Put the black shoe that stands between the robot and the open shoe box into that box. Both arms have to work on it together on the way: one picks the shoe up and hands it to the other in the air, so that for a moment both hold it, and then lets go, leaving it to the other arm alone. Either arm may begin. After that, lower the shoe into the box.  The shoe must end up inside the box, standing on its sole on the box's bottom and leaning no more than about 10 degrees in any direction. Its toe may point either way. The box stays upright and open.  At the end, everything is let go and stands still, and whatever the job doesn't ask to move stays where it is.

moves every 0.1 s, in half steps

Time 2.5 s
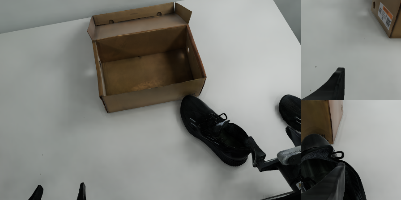C564 R576669308476533591596499526101 L445671275500535594600491503100

R489496506486494497500
R475492511473488492500
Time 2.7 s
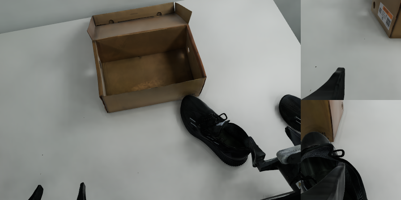C564 R576669308475535590596499526101 L445671275500535594600491503100

R456482523454480486500
R444476533442476483500
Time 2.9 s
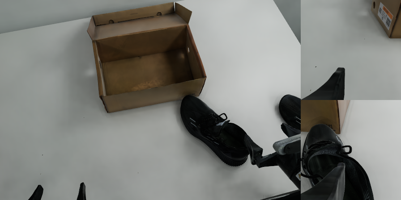C564 R573668309473546584595500531101 L445671275500535594600491503100

R434482541437472480500
R429490544433468479500
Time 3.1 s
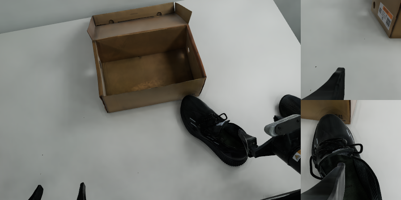C564 R568665312470562573593501537101 L445671275500535594600491503100

R424502549431466479500
R422508551430466481500
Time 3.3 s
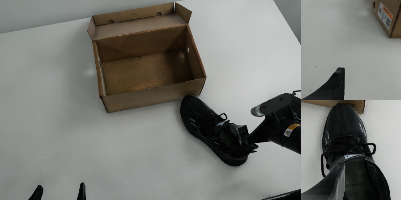C564 R563665316468576557589504545101 L445671275500535594600491503100

R422520551430466481500
R422526551430466481500
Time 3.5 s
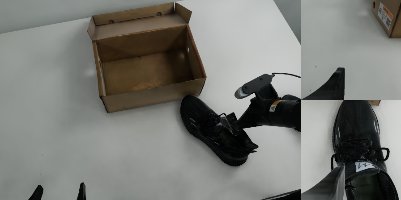C564 R555666322469589533585510552101 L445671275500535594600491503100

R432530541440470483500
R445530529450474487500
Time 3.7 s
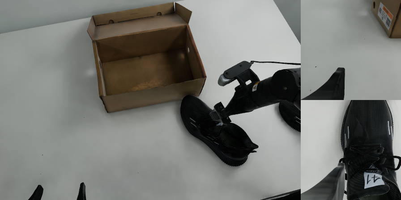C564 R550669325471595515581516556101 L445671275500535594600491503100

R466520513469482493500
R483512502484490497500
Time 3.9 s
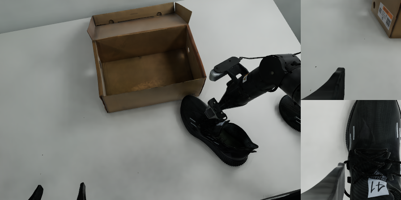C564 R547670327473596506579519558101 L445671275500535594600491503100

R493506496494494499500
R495504497
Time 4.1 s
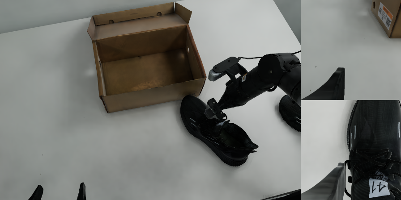C564 R547670327473596505579519559101 L445671275500535594600491503100

R495502497
R494502499
R496502499
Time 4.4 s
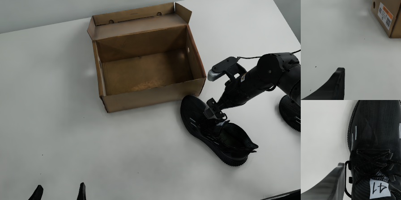C564 R547670327473596505578519559101 L445671275500535594600491503100

hold
hold
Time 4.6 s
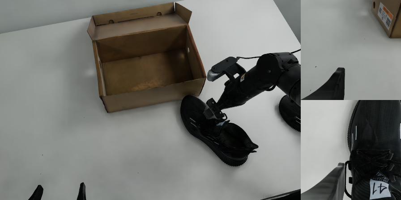C564 R547671327473596504578519560101 L445671275500535594600491503100

hold
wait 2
R497524493489498494500
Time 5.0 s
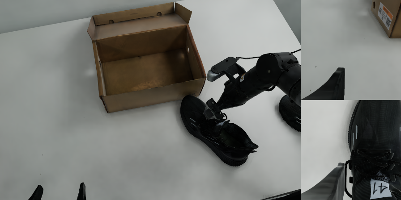C564 R546671326473596503578520560101 L445671275500535594600491503100

R496546489481494486500
R496572481472492478500
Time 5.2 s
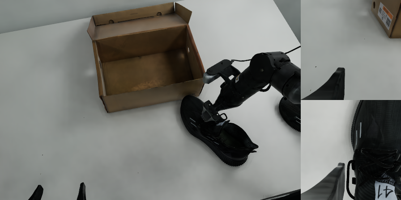C564 R545675325476597497577521560101 L445671275500535594600491503100

R499584477469492473500
R504580480471494475500
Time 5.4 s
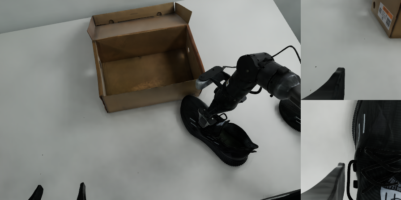C564 R545682323483598487577521560101 L445671275500535594600491503100

R506568483476496478500
R505550487483498482500
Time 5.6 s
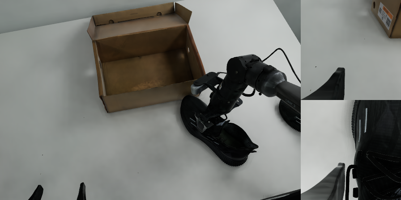C564 R545687321488597480577522560101 L445671275500535594600491503100

R506538489487498485500
R506524493490498490500
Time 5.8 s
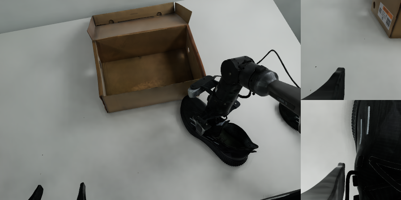C564 R544690321491597477577521560101 L445671275500535594600491503100

R507518495493498492500
R507508497497500495500
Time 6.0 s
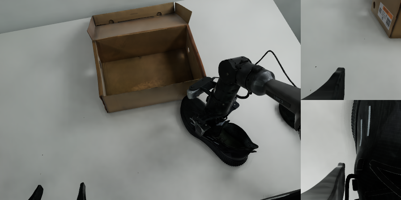C564 R545692320493596474577522559101 L445671275500535594600491503100

R506504499
R506502501
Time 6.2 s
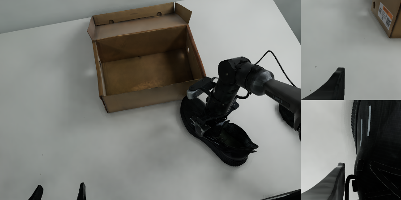C564 R545692320493596474577522559101 L445671275500535594600491503100

R506502501
R506502499
R506500499
R506500499
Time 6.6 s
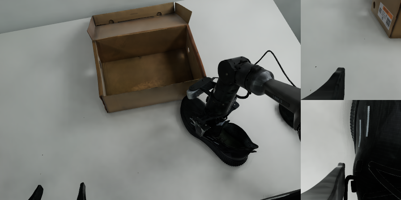C564 R545692320493596474577521560101 L445671275500535594600491503100

R504500499
hold
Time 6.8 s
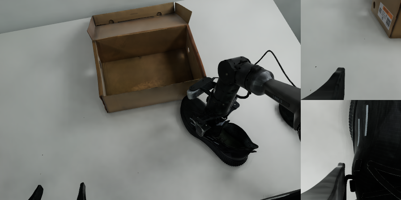C564 R545692320494596474578521560101 L445671275500535594600491503100

hold
hold
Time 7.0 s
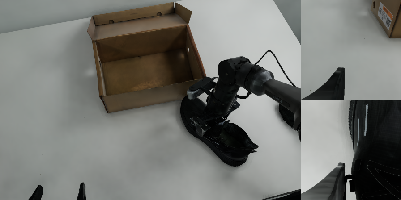C564 R545692320494596474578521560101 L445671275500535594600491503100

R500500498500500500460
R500500500500500500460
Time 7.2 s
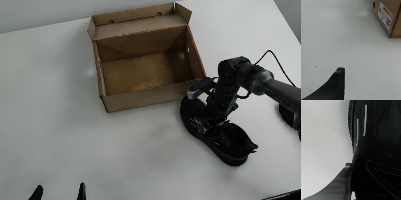C564 R545692320494596474578521560084 L445671275500535594600491503100

R500500500500500500460
R500500498500500500460
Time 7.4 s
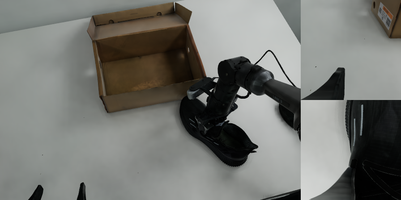C564 R545692320494596474578520560081 L445671275500535594600491503100

R500500498500500500460
R500500500500500500460
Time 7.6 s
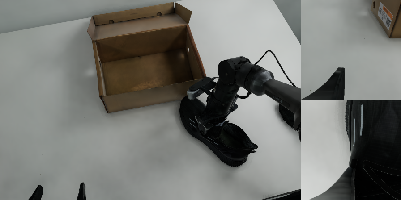C564 R545692320494596474578520560081 L445671275500535594600491503100

R502486492502506502490 L506488501495506505500
R505474487503512505490 L510474502492510510500
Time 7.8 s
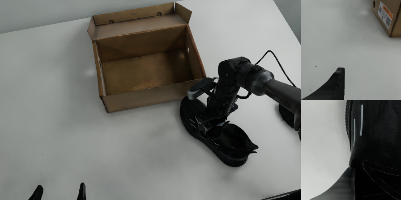C564 R546692319494596474578520559081 L446670275501536593600492502100

R507456477506530510490 L515454507486518517500
R505440477511546515490 L520438511483524523500
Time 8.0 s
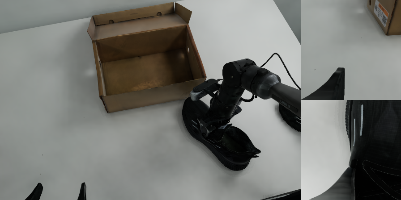C564 R547688317492597476582521554081 L447667275504540591600497497100

R505430478514560519490 L523434517482526527500
R501428486516564520490 L522434523482526527500
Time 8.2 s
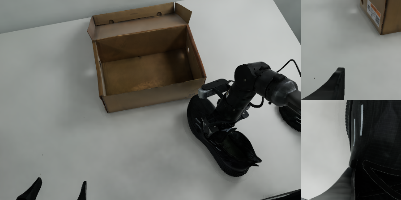C564 R547683314484597480588523541081 L449661276507545589599504490100

R496426491512566519490 L524438530481526529500
R491422496510566519490 L527438535483526531500
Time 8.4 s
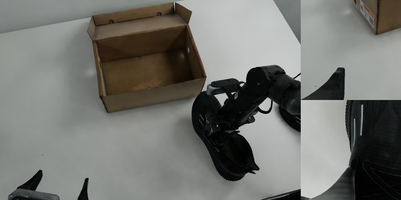C564 R547677313478597486593525526081 L451656279510550586598511482100

R483420502508566518490 L528440539485526532500
R476420505506566518490 L532444542485526532500
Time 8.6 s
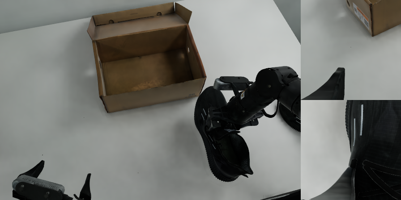C564 R546672313473596492596528509081 L453651282513555583595518474100

R466422513504568517490 L535448546485524532500
R457420521506566518490 L536452549487522530500
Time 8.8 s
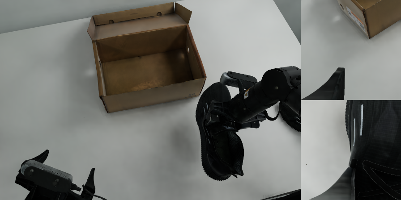C564 R544667313469595498595531491081 L456647285514560579590525466100

R444424533508566520490 L538456551489520530500
R440430540508564518490 L542458552490522528500
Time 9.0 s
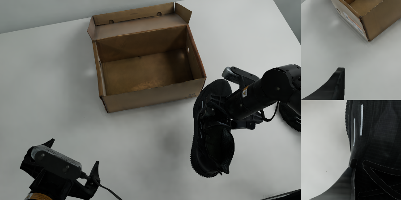C564 R541663314467594502592533478081 L459644288513562577587530461100

R431438553508566518490 L546464551490522528500
R423442561508566520490 L550466552492522529500
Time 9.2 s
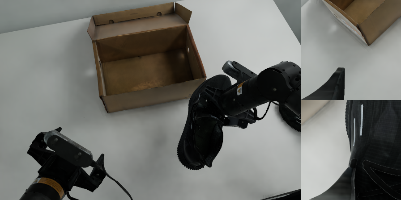C564 R535657318464593510584537459081 L463641294513566574581536453100

R415454570506566522490 L555472551494520529500
R410460575505564524490 L557474549494520529500
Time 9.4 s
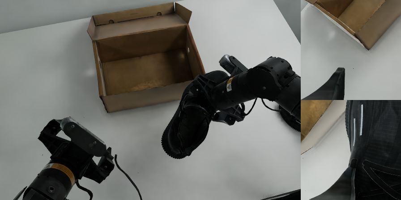C564 R529655323464592516573539444081 L468638298512569572575541448100

R403466581505564524490 L559478548496520528500
R395468586505564526490 L562482546496518528500
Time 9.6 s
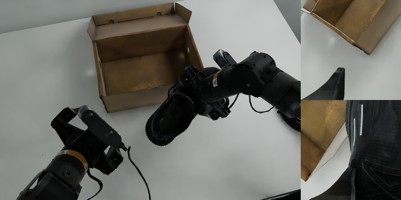C564 R522654328464590522561541432081 L473637302511571570568546443100

R405472578507554522490 L564486543496518526500
R416476568508544520490 L565488541496516526500
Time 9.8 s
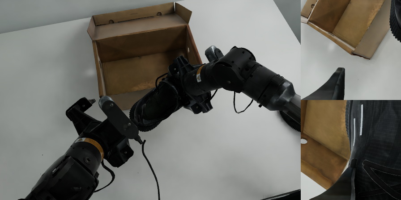C564 R515654334465589528548543424081 L478637305509573568561550439100

R445478545509526514490 L568490537499516524500
R467478530510514512490 L570492536499516524500
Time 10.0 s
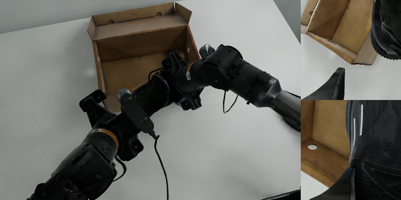C564 R512655337465589530542544420081 L484636308507574567555553435100

R482476519510504510490 L559496529499514522500
R486474515510500508490 L548496523500512518500
